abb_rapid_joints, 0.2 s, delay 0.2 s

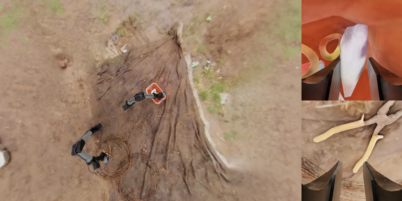R joints -11 116 78 -40 -15 -49, 391 -366 129, 25 22 -94, 64 -77 -1, 27. L joints 66 134 90 -10 -2 -13, 217 801 79, 21 55 -81, 97 -21 11, 33. Camera 384 466 1497, -16 12 -98, 61 79 0
T_ROB_R: MoveAbsJ [-10.8,115.6,78.2,-40.3,-15.0,-49.0], vmax, fine, tool0;
T_ROB_R: g_MoveTo 27.2;
T_ROB_L: MoveAbsJ [66.5,133.8,89.6,-9.5,-1.6,-13.0], vmax, fine, tool0;
T_ROB_L: g_MoveTo 33.3;

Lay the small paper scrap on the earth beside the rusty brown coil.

T_ROB_R: g_MoveTo 27.8;
T_ROB_L: MoveAbsJ [66.5,134.3,88.0,-9.0,-1.0,-11.8], vmax, fine, tool0;
T_ROB_L: g_MoveTo 0.0;
